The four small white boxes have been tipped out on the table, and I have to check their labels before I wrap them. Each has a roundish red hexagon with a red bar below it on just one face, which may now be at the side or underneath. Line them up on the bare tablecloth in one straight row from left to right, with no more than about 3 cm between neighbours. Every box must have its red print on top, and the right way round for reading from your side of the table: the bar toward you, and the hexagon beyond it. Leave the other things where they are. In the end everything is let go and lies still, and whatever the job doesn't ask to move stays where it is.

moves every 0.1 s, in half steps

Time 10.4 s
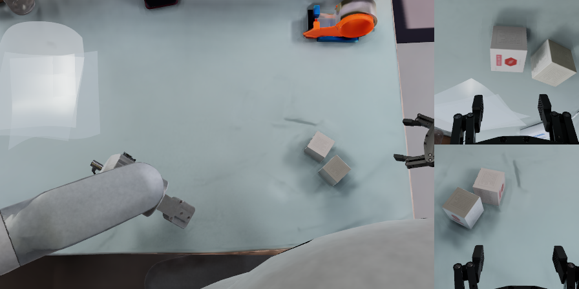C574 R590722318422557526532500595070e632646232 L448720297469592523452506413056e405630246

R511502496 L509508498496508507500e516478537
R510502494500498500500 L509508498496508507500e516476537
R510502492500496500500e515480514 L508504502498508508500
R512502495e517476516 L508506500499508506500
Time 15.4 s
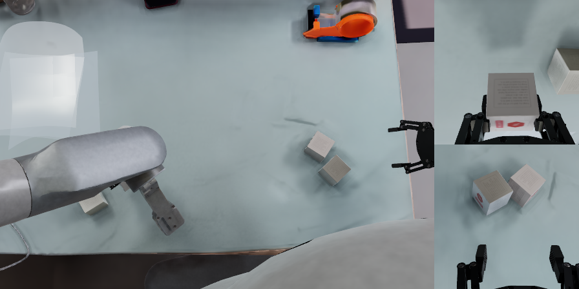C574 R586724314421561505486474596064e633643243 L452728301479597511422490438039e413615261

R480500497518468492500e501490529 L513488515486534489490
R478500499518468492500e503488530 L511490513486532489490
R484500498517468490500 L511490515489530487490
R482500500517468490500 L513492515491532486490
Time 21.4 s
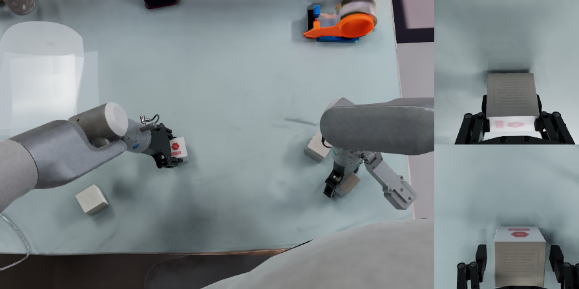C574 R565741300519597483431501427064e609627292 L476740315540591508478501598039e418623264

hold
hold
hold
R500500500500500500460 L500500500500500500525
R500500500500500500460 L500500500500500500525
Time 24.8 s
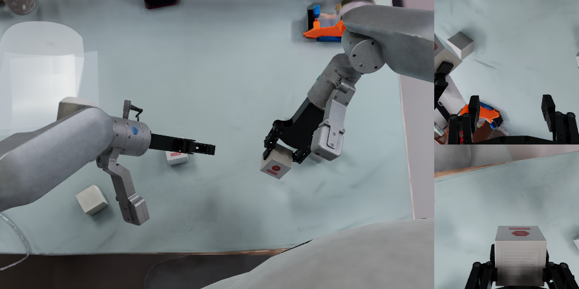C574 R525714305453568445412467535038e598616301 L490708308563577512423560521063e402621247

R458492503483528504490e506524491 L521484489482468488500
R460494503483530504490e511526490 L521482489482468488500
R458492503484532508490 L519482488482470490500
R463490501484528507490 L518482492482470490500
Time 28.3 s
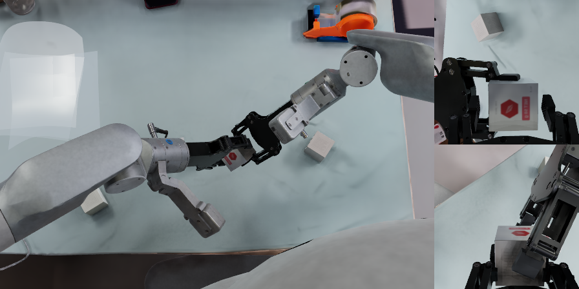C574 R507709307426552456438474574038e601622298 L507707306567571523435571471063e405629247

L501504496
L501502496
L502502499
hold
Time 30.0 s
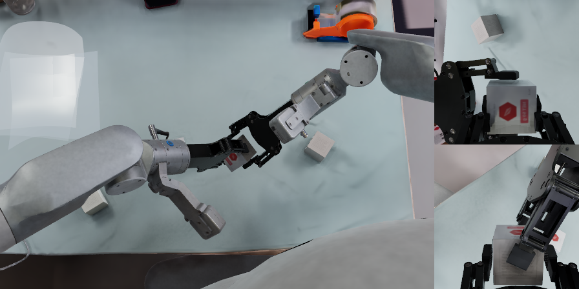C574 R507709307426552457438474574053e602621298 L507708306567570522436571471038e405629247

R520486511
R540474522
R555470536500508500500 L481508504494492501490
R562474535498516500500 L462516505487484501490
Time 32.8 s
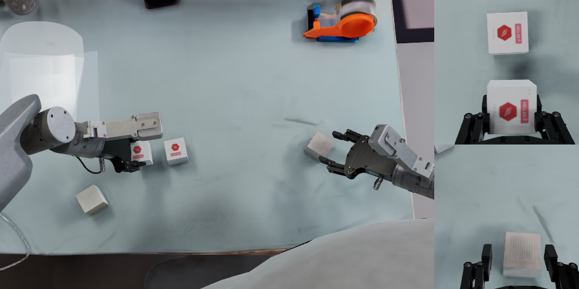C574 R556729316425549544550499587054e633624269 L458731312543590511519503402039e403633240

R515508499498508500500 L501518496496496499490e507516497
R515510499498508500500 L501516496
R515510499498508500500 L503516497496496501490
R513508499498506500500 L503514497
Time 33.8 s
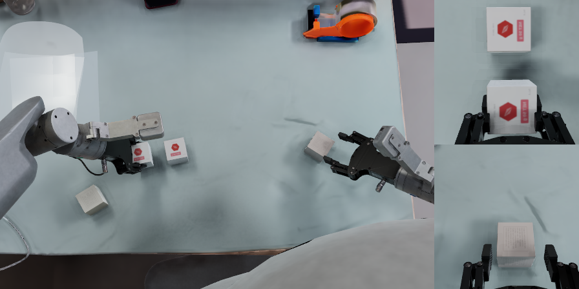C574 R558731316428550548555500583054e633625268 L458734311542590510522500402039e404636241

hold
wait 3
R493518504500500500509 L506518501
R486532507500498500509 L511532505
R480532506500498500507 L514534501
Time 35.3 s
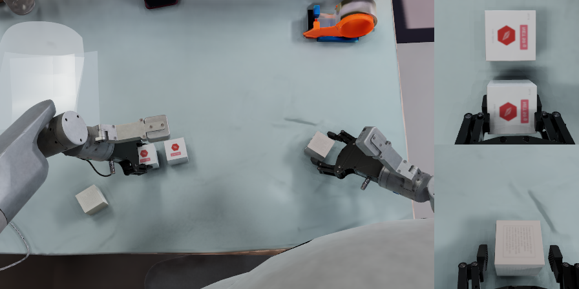C574 R554741319428551548555500583062e627633272 L460740312542590510522500402039e407639243

R491508504
R493504503
R496500501
hold
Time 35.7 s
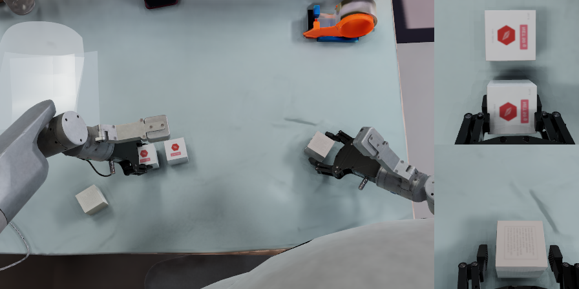C574 R553741319428551548555500583062e626634273 L460740312542590510522500402039e407639243

hold
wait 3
R500500502500500500460 L500500500500500500526
R500500502500500500460 L500500500500500500526
R500500500500500500460 L500500500500500500522
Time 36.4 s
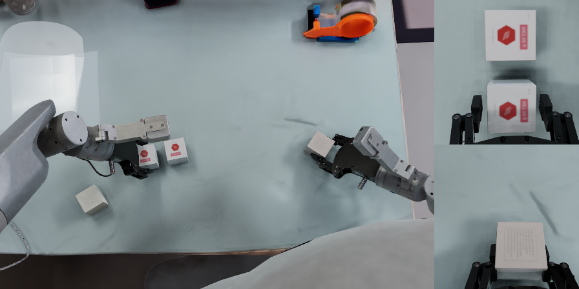C574 R553741319428550548555500584038e626634273 L460740312542590510522500402060e407639243

R500500500500500500462 L500500500500500500506
R500500500500500500463
R500500500500500500463
R500500500500500500463
R504474499
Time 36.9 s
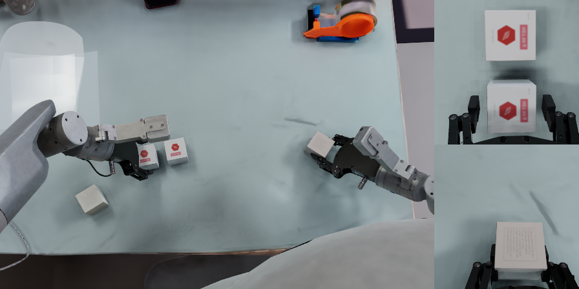C574 R553741319428551547555500584038e627633272 L460740312542590510522500402063e407638242

R507448496 L500498500
R494428499513496497490 L492474498
R476422496524494493490 L486448497
R460436497529492492490 L481438502
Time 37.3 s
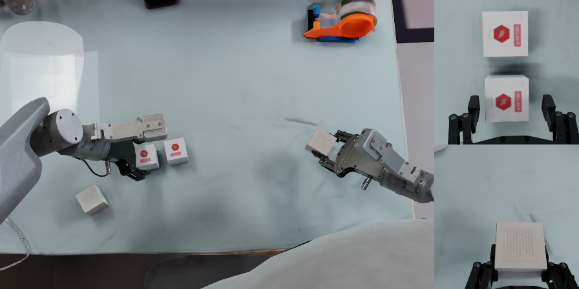C574 R550728317428548550552488585038e631626270 L459734311542590509521500402063e405636241

R454452495531490491490 L483442504
R450464494533490491490 L489448502500502502500
R446470493533490491490 L493448503
R442474493531488491490 L501450504499504504500
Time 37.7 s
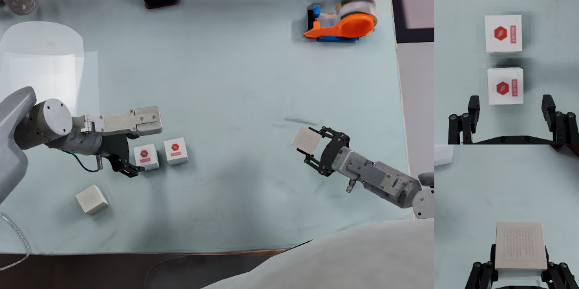C574 R541721317428540556543463582038e630627271 L458724310541591507520499402063e401631240

R439474490531488491490e487524503 L501450504499506504500
R434472491533490491490e485528503 L507450506499508504500
R432474490531490491490 L507452504499508506500
R427476489531488491490 L511454505499508506500e500490508
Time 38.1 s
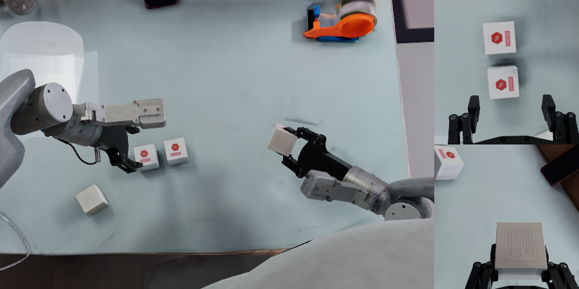C574 R528716316426533559533441574038e627632273 L459715310538592504515498401063e401627241

R426474493533488491490 L518454504499508504500e502490511
R452482493519494496490 L513470505
R452484493517494496490 L512472503500504502500
R440480494527492490490 L515466499497506503500
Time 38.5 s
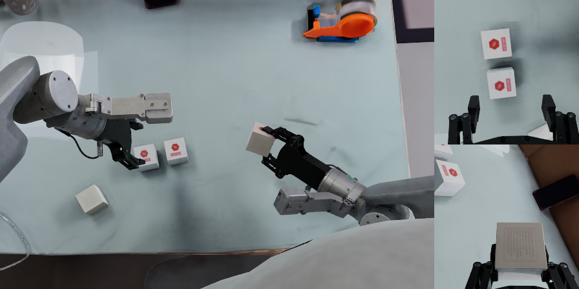C574 R517713315425526560525427564038e622636276 L462709310536593501511497401063e401626243

R450482492520492494490 L514470503500506502500
R450480494519492496490 L511470505499506504500
R441478496527492492490e471526508 L514466501499506504500
R451482497520494494490e479522503 L513472505
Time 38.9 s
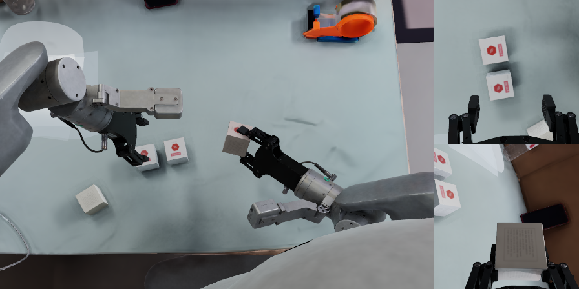C574 R506708314422520560518416552038e616641279 L465703311535594499507496400063e402623246

R454486495518494494490 L511472505499504504500e502468519
R442484495527492492490 L516464502497506505500e506460526
R450482494519492496490 L511468507501506504500
R452482495520492494490 L511468505501506502500
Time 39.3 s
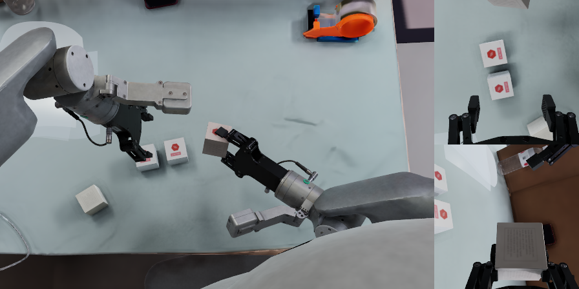C574 R497706313420515558511409540038e610644281 L467698311532595496503495400063e403618249

R441480496529492490490 L515464499497506503500
R454482495520494494490 L512472503
R458484496518494494490 L511474505501506502500e506464518
R455482498525492491490 L510470500499506504500e508456518
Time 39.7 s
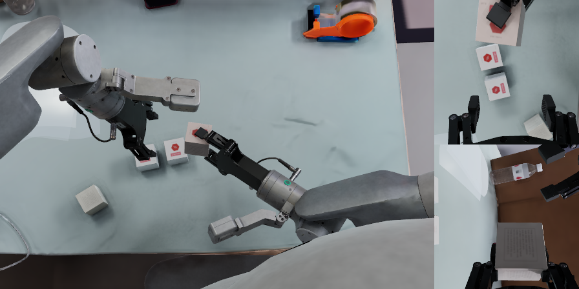C574 R488703312418511557504403525038e604646284 L470693310530595494500493400063e404614252

R454480495522492495490 L509466506501506504500
R466486498515494495490 L507474504
R471488499511496496490 L506482501500502502500
R475486500511496498490e487506501 L506484501e506470510
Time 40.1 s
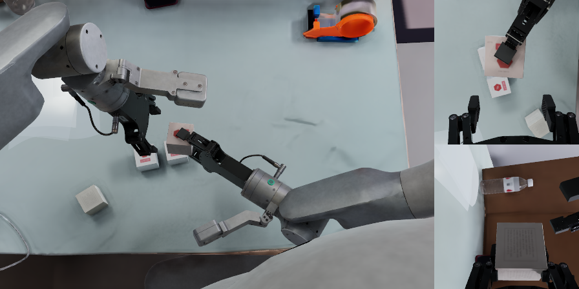C574 R481700311416507554501401514038e598647286 L471689311529595493498493400063e405609254

R478490499509498498490e490506500 L504486501e506466510
R485494501505500497490 L499488504
R486494497504498499490 L501490502500502500500
R486490499506498499490 L504490501
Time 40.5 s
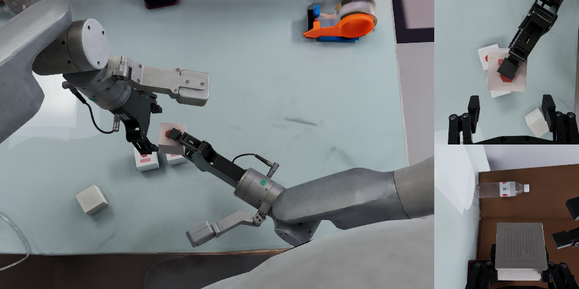C574 R478699311416506554499401510038e596648286 L472687311528596493497493400063e406605255

R486492499506498499490 L502490500e506474508
R485492501504498499490 L502490500500502502500e506468508
R491496502 L497492503
R496496501 L501494502
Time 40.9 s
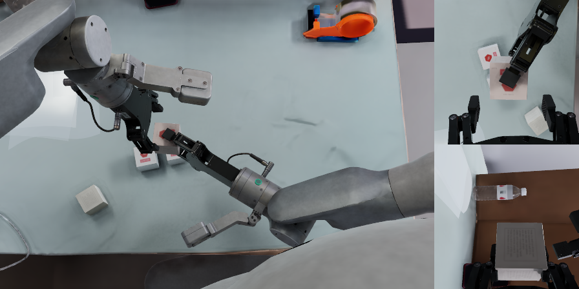C574 R476698311416506553498400508038e595648287 L472686311527596492496493400063e407602256

hold
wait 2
L506516499498502500500
L513532499
L513540497496504499500
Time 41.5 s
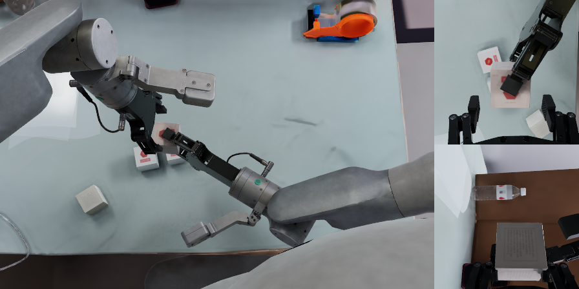C574 R475698311416506553498400508038e595648287 L474689311528596491495492400063e408603258

L507524497
L505520497
L505520497e506492508
L505522495e506492508
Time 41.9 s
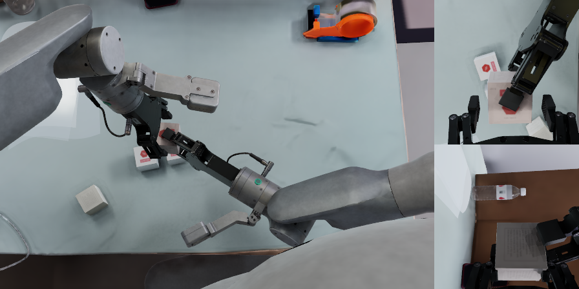C574 R475697311415506553498400508038e595647287 L475693310528595489494491401063e409604259

L500514500
L502512500
L504514499
L505516497
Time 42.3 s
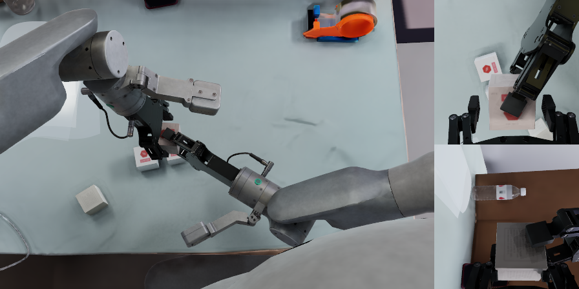C574 R475697311415506553498400508038e595647287 L475696310528596490494491401063e410604260

L505514497
L500508498
L500504498
hold
hold
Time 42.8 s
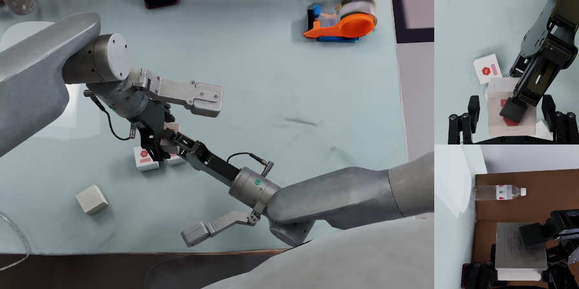C574 R475697311415506553498400508038e595647287 L476697310528596490494491401063e410605260

L498502500500500500460
L500502500500500500460
L500502500500500500460
L500500502500498500461
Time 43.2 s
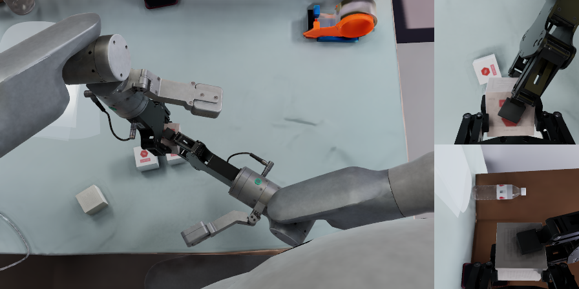C574 R475698311416506553498400508038e595647287 L476697310528596489493491401040e410605260

L500500502500498500461
L500500502502500500461
R500498500502500500517
R500498498502500500517
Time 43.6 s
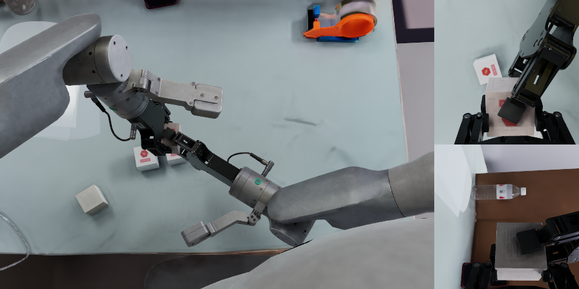C574 R476697311416505553498400507044e595647287 L476697310528596490494491401040e410605260

R500498498500500500515
R500504498498500500505
R524502487
R547500476
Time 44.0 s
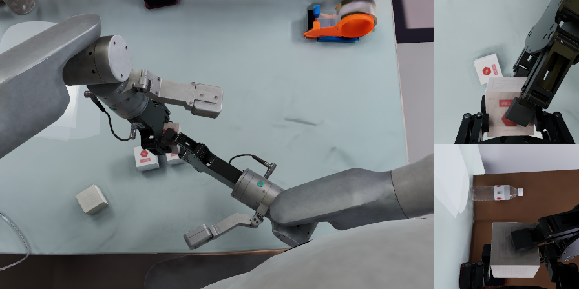C574 R478696309415504553499400507054e597647287 L476697310528596490494492401040e410605260

R563504470497502497500 L486512497500510500490
R566506472492504498500 L472526496500520500490
R563506486485506501500 L460536495500528500490
R558510497480508499500 L458536494500534500490
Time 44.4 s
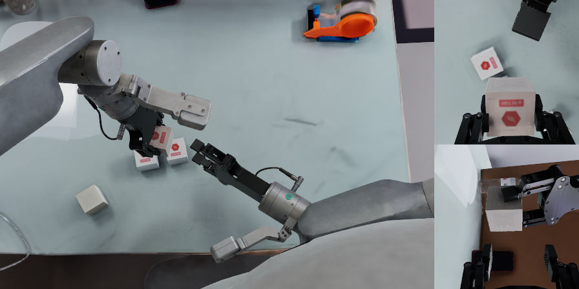C574 R490697305417509555499401515054e606644284 L470702310526596487477493403040e410606260

R552510508478510499500 L456536494500536498490e506498508
R544508512477510501500 L458536494500538498490e508498508
R541508516477510501500 L453534497502538500490
R541510518477510501500 L456534496502536500490
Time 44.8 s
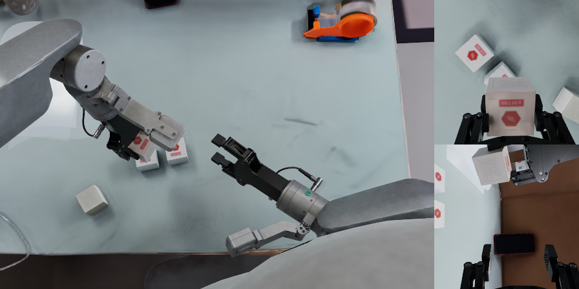C574 R498699307420518558501405531054e614640281 L461709309523596482451495413040e412607261

R540508522479510501500 L457538492500536500490
R541508526479510501500 L459538492500538498490
R540508530477510501500 L461538493502538499490
R542508532480510499500e534480479 L462538495502536500490e515506514
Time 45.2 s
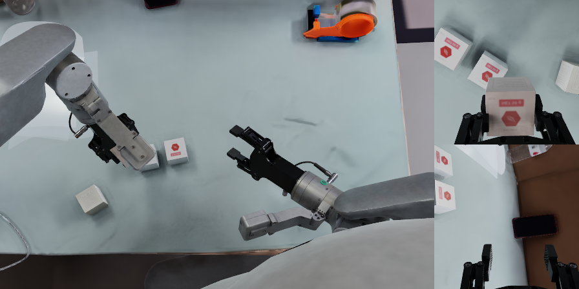C574 R506701311424527559504411546054e620636279 L453716308518596478429498430040e413610262

R542506532480510499500e532482479 L466536494500536500490e519508517
R545512529477512501500 L466534496502538500490
R541510528479510501500 L470536495500538498490
R541510528479510501500 L475538494500538498490
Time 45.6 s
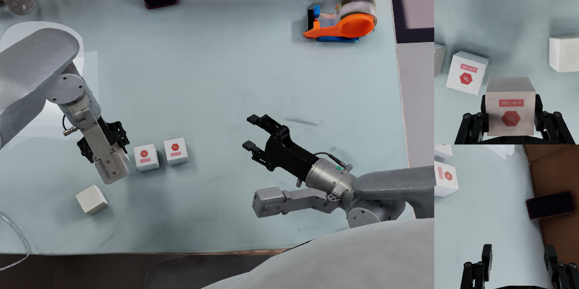C574 R513704316428536559509420560054e625632275 L446723308512596475412499452040e416612265

R540506530479510501500 L481538495500536498490
R537504527482508500500 L487534493500532498490
R526502520490506500500 L493526494500522500490
R521500515494506501500 L501522496500514500490
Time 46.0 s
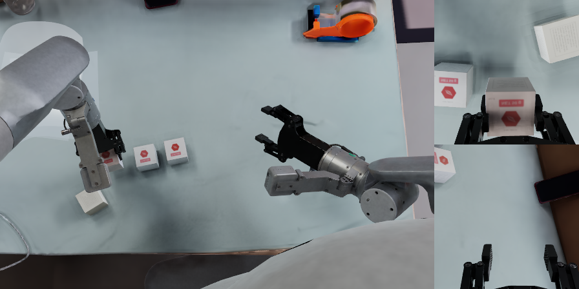C574 R519705320430542558512428568054e628629274 L442729307508596475404500471040e418616266

R518504510492504500500 L502520499500510500490
R518502510494502499500 L503520497498506500490
R516500510496502499500 L502516499498504500490
R514502510496504499500 L502516499500506498490
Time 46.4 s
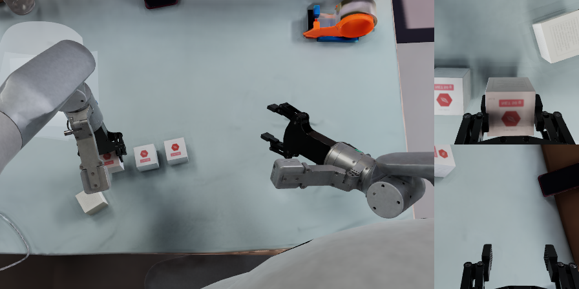C574 R522706322431545557514431571054e629627273 L442732308507596474403500475040e420618267

R514502510496504501500 L502514499
R514502510496502501500 L503514497500504500490
R514502510 L500512498
R508500508 L505508497
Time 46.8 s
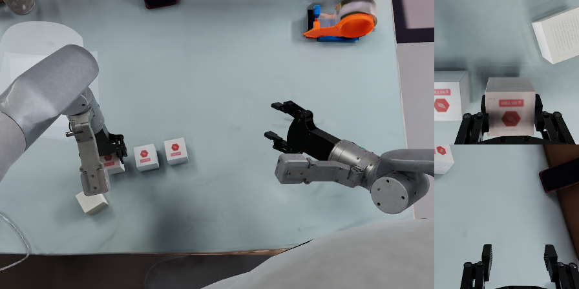C574 R524706323431546556515433573054e630626272 L442734307506597475403500477040e421620267

R505500505 L502504499
R505500503
R505500503
R503500503 L504500499
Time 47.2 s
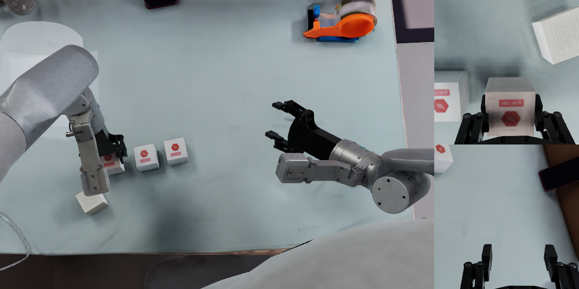C574 R524706323432546557515433572054e630626272 L442734307506597475403500477040e421620267

L504500499
L502500499
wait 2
L502510499
L502516499
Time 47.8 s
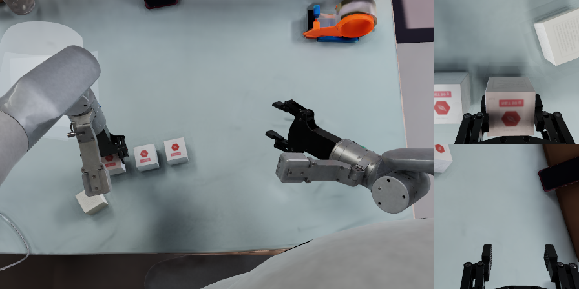C574 R524706323432546557515433572054e630626272 L443735307506596474403500477040e421621267

L502518500
L501514502
L501514502
L501514502
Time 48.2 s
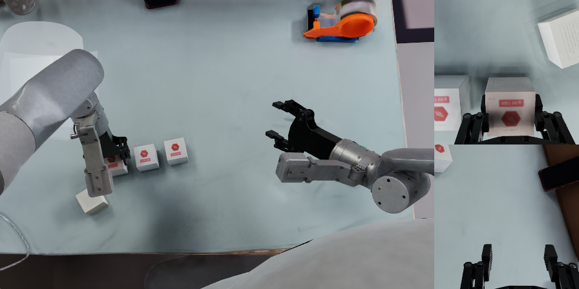C574 R524706323432546557515433572054e630626272 L443738308506596474403500477040e423623267

L502514500
L500508500
hold
hold
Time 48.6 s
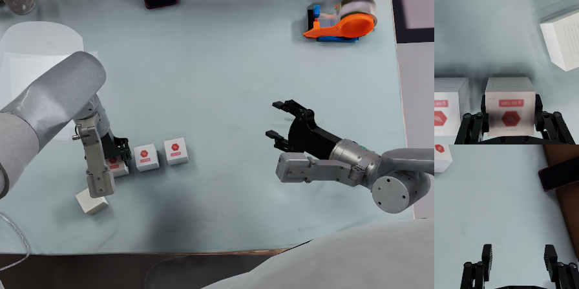C574 R524706323432546557515433572054e630626272 L443740307506596474403500478040e424624268

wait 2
L500500502500502500514
L500500502500502500514
L500500500500500500512
L496500499
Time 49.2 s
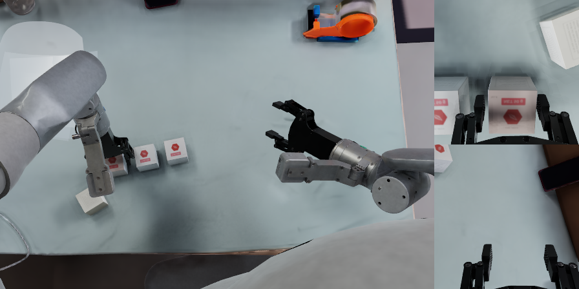C574 R524706323432546557515433572054e630626272 L443740308506596474402500478053e424624268

L495476503
L494450507
L489430512499492498500
L483428510499484496500
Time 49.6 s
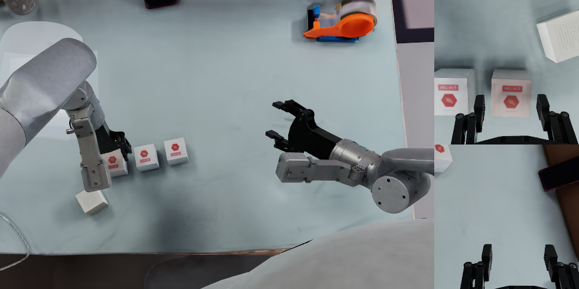C574 R524706323432546557515433572054e630626272 L443730308509596473403502474053e420619267

L474446506499474496500
L473464502497466493500
L470480495496464493500
L470484495496464493500
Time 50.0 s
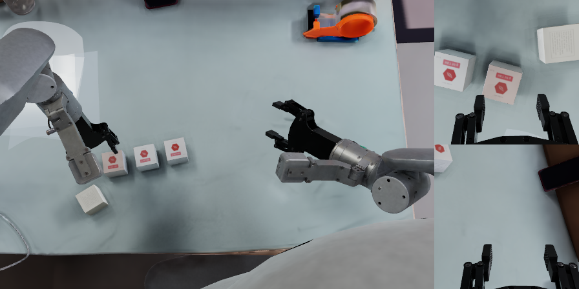C574 R524706323432546557515433572054e630626272 L439723308521594474412506452053e414614263

L471488493496462493500
L468490495497462493500
L467492492497464493500e466506463
L469492491496464491500e468508462
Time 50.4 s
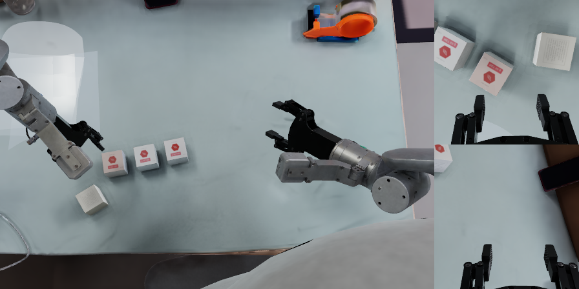C574 R524706323432546557515433572054e630626272 L434721307533592479429509430053e408614257

L472496487496464489500
L466498486496464493500
L468496486496462493500
L469498484496464491500
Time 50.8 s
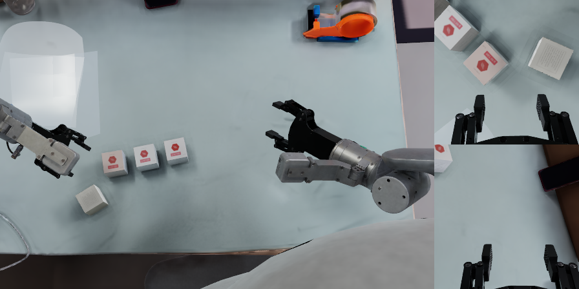C574 R524706323432546557515433572054e630626272 L429720305544589486450511414053e403615250

L467498484496464491500
L465500484494464492500
L467500484494464492500
L464500485496464491500
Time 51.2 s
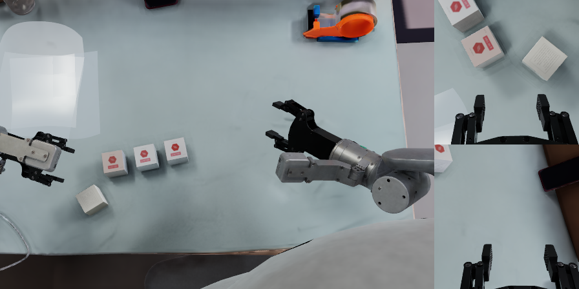C574 R524706323432546557515433572054e630626272 L423720302552585496475510404053e399615243

L465498484496464491500
L465500484496462493500
L468500486496464491500
L467498484496464491500
